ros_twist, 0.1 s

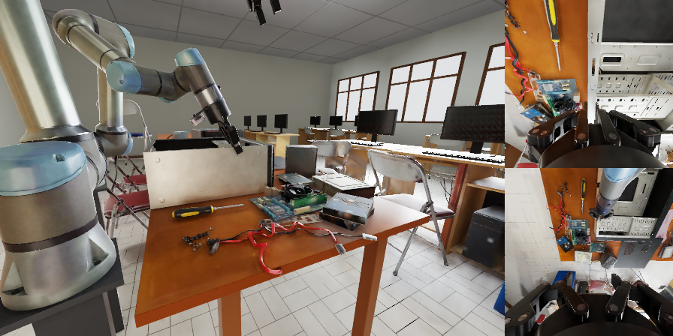R 524 -264 559, 42 -8 -91, 24 97 3, 82. L 459 -182 172, 46 -12 -88, 26 96 0, 16. Camera 82 -757 271, 59 77 -24, 79 -61 0

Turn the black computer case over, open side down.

right_twist: {linear: {x: 0.000, y: 0.000, z: 0.000}, angular: {x: 0.00, y: 0.00, z: 0.00}}
right_gripper: {position: 0.082}
left_twist: {linear: {x: -0.001, y: 0.000, z: 0.034}, angular: {x: -0.09, y: 0.03, z: 0.00}}
left_gripper: {position: 0.000}
